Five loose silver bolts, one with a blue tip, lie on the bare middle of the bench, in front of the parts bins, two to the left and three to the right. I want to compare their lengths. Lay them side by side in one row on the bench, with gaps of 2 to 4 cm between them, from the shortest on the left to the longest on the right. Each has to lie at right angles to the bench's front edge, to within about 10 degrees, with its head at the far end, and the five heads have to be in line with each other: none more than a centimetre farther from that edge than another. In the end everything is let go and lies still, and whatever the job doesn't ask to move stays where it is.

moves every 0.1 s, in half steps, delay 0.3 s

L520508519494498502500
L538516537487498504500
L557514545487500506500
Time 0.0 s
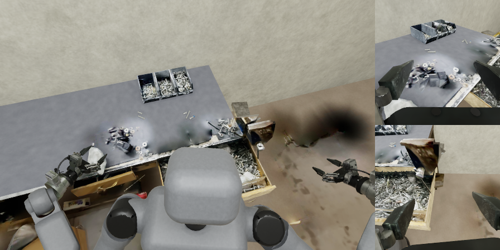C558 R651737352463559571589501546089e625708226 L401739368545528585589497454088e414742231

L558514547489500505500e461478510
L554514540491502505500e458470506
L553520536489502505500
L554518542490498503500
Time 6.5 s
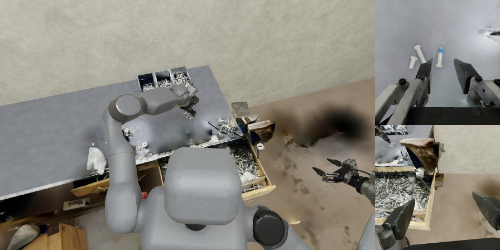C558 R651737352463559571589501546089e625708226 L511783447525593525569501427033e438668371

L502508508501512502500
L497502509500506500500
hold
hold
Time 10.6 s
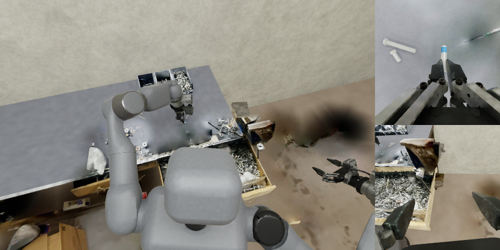C558 R651737352463559571589501546089e625708226 L497784433520598503488505401007e441659369

L483502472498536501494
L477502473499536502494
L474504474497536503494e474512497
L476506474496536501494e468520499
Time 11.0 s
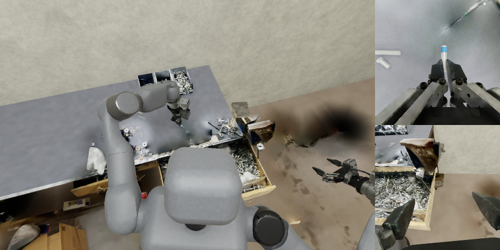C558 R651737352463559571589501546089e625708226 L492784427517598496461503408007e436661368

L483506472495536497494
L483508472495538497494
L480510475496536499494
L476514476496534499494e479522500
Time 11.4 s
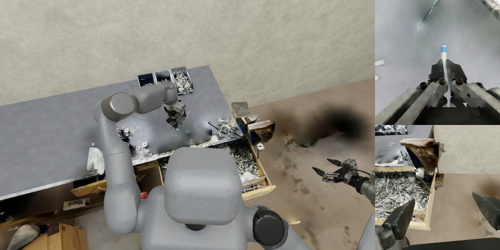C558 R651737352463559571589501546089e625708226 L487785423513599491440501420007e433662368

L480514477495534497494e475528501
L493510483497520497494
L497510490497522497494
L495512491494530495494
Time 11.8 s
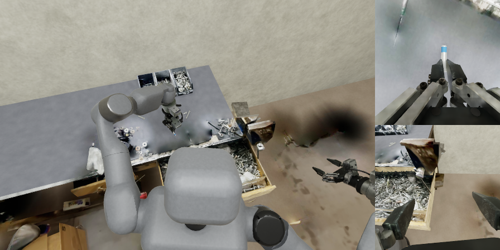C558 R651737352463559571589501546089e625708226 L482787417510598483419499442007e430664368

L496510495497520497494
L498508499498520499494e487534504
L499508498497526497494e487542504
L506512498496520493494
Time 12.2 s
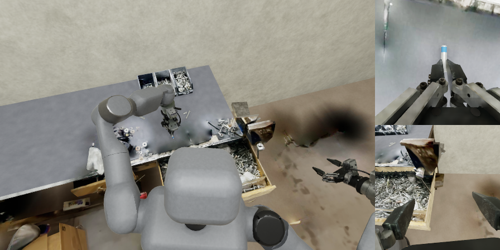C558 R651737352463559571589501546089e625708226 L480790414509597478409499457007e429668369

L502510501499510496494
L501510502
L504508501e489526499
L504504501500500500514e487526500
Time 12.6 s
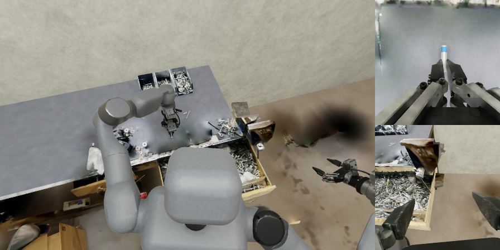C558 R651737352463559571589501546089e625708226 L480791413508597475404500471007e428673369

L504498501499498498514
L502496501500500500511
hold
hold
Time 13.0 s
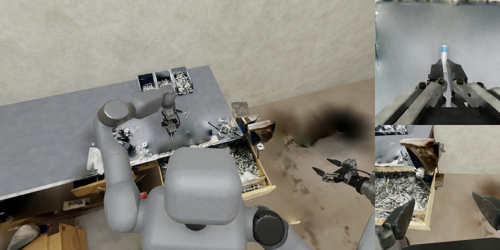C558 R651737352463559571589501546089e625708226 L480793413507597475404500472012e426677369

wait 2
L501482502
L500464500
L511454517513508494512
L518454532524516491512
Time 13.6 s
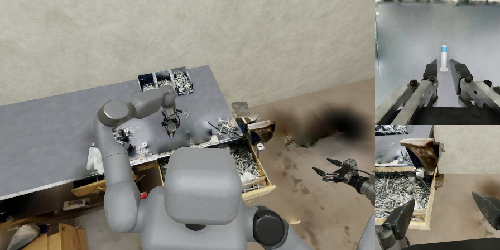C558 R651737352463559571589501546089e625708226 L480792413507597475404499472019e426676369

L531464541527518492509e469494486
L537476545527518492500e477510494
L543488546526518490500
L537492547525518494500
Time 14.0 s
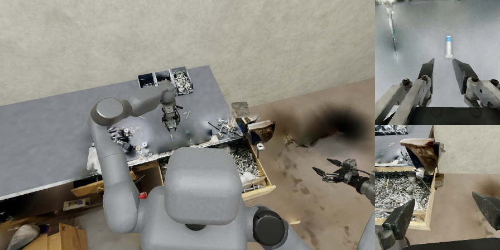C558 R651737352463559571589501546089e625708226 L482784419508599486402505480029e423672367

L537494547524520497500
L540496549524520497500
L540500549522518498500
L537504547520518498500
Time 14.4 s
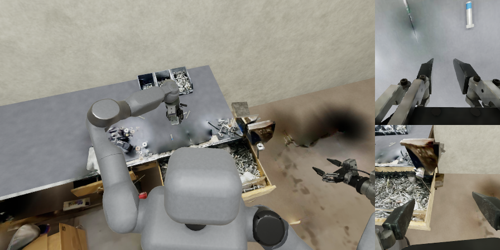C558 R651737352463559571589501546089e625708226 L488781429512599503401512493031e421673367

L521502529510510499500
L515504523511510501500
L520504532515516502500
L518506518508510500500
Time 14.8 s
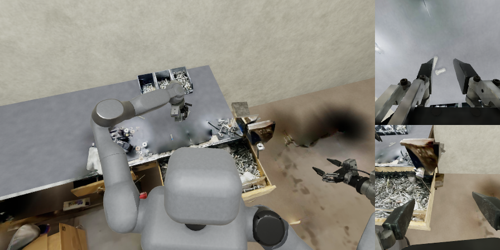C558 R651737352463559571589501546089e625708226 L496780440514597519401513509031e424674368

L513504515509510502500
L512504519513514502500
L514506511509512502500
L511508507507510502500e515484502
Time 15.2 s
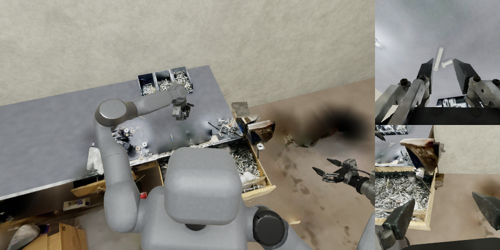C558 R651737352463559571589501546089e625708226 L499781446515595526402510519031e426676369

L509506508509510503500e517480501
L501504510510510505500
L502506506505508503500
L506508505507510502500
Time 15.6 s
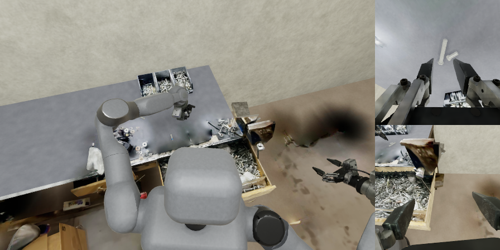C558 R651737352463559571589501546089e625708226 L502781449516593532404507528031e428675369

L506510505510512505500
L504512501507512504500e511486501
L503508497502508501500e511486501
L496502499
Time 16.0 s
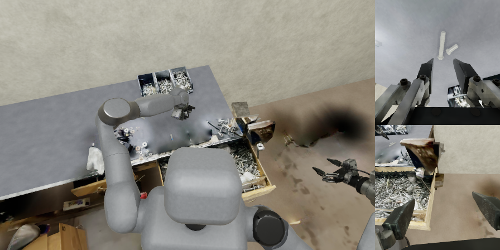C558 R651737352463559571589501546089e625708226 L502781452516592537406503533031e429674370

hold
hold
hold
L501526502500500500490
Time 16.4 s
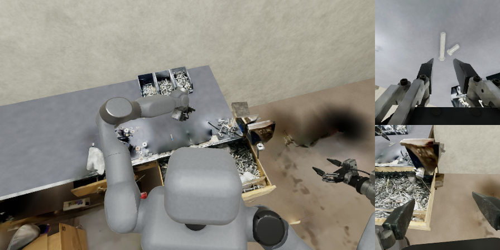C558 R651737352463559571589501546089e625708226 L503783452517591539408501538031e430673370

L500550506500498500490
L497542503501498502492
L496530501
L499528502
L498526499498498501489
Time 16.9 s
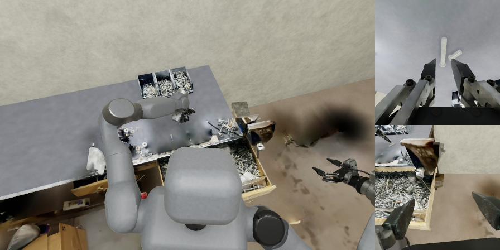C558 R651737352463559571589501546089e625708226 L503787452517591539408501538024e431675371

L498516501498498501489
L501504502500500500482
L500502500500500500487
L500502500499500498494
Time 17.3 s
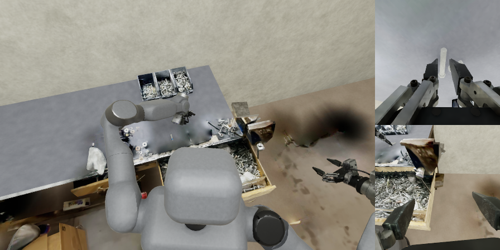C558 R651737352463559571589501546089e625708226 L503793452516591539407500538016e433678371

L499502498499500498494
L498502499500500500494
L498494501
L498486501
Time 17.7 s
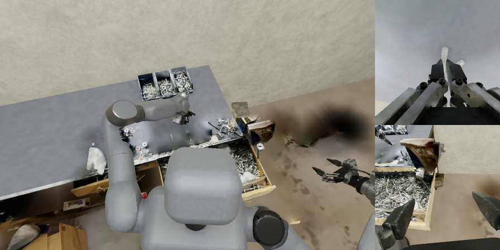C558 R651737352463559571589501546089e625708226 L503793452516591539407500538007e433678371

L498466501
L498450501
L501462502
L501486502
hold
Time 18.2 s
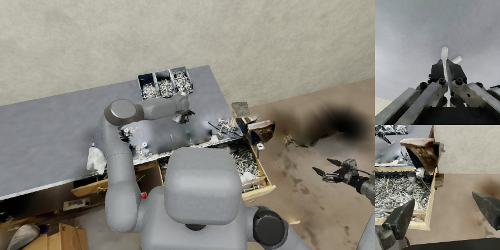C558 R651737352463559571589501546089e625708226 L503791452516591539408500538007e432677371

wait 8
L499492475498490501494
L497484449498480501494
L507484431499480498494
L509490424498482499494
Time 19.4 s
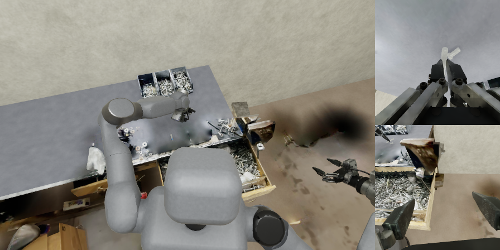C558 R651737352463559571589501546089e625708226 L502786451515591539407500536007e431674370

L509498452498492501494
L508498456500490500494e487510498
L499500442500480500494e482516497
L510504449498490499494
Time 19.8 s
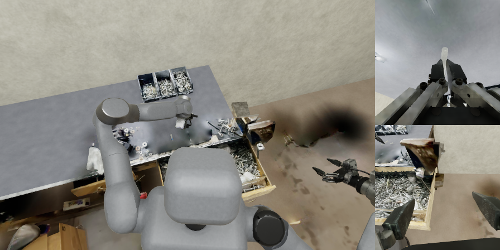C558 R651737352463559571589501546089e625708226 L501784440509591539402500522007e427671369

L511506453498492499494
L501506448500482500494
L505512440500480500494
L505516446500480500494
